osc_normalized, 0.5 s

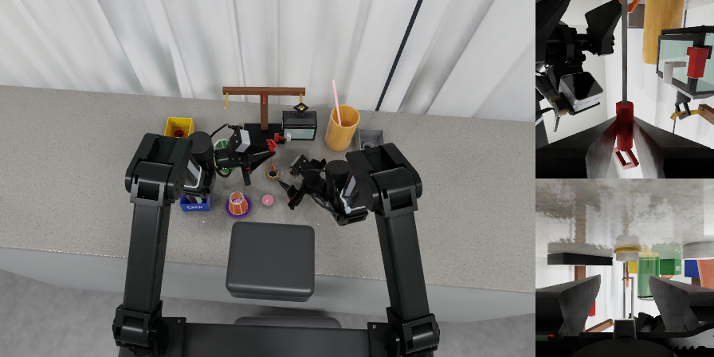R 435 -33 43, 53 74 -42, -81 58 0, 57. L 453 16 147, 22 -98 0, 98 22 0, 15. Camera -17 17 920, 45 1 -89, 2 -100 0

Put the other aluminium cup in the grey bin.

[0.006, 0.005, 0.001, 0.000, 0.000, 0.000, -0.33, -0.001, -0.003, 0.000, 0.000, 0.000, 0.000, 1.00]
